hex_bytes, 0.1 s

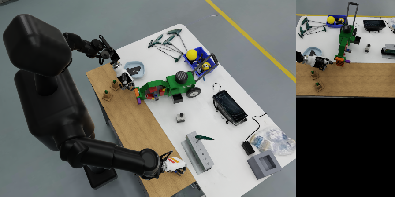R 138 1255 289, 0 100 -4, 78 2 63, 13, tips -40 132 183, -44 169 202, -47 126 145, -65 132 133, -87 137 128. L -106 1168 739, 40 -10 -91, 56 82 15, 17, tips 36 112 196, 39 165 208, 41 119 149, 61 124 139, 84 127 136. Camera 1270, 0 86 50, 100 0 0

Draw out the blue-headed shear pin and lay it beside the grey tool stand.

80880780F800800800FFF800800800800800800800800800800800800800800800800800800800800800C7A800800800800800800800800800800800800800800800
